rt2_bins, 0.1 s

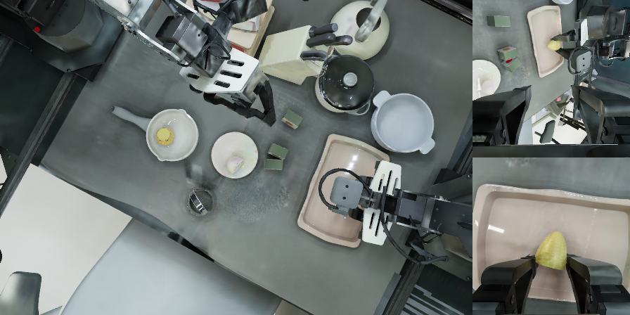R -53 -233 27, -5 24 -97, 98 22 0, 31. L -31 20 236, -5 -74 -67, -4 -67 74, 47. Camera -123 10 725, 4 2 -100, 46 -89 0

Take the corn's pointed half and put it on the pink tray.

0 128 128 128 128 128 128 44 128 128 128 128 128 128 54
